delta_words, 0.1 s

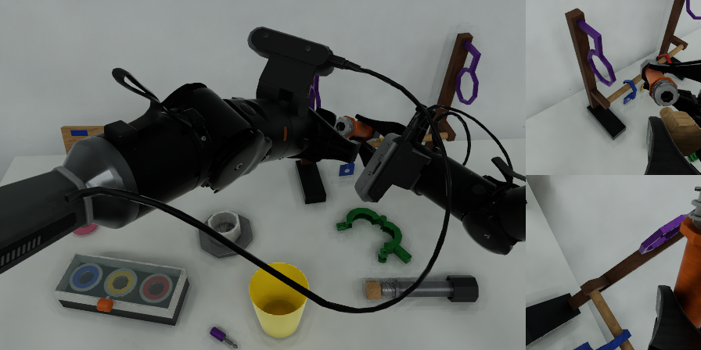R 124 413 493, -58 3 81, 48 -79 37, 22. L 49 331 406, 44 55 71, 84 3 -54, 24. Camera 579, -3 71 70, 100 4 0

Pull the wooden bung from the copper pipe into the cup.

R close 22 L right 2 up 2 near 1 tipaway 0 close 24
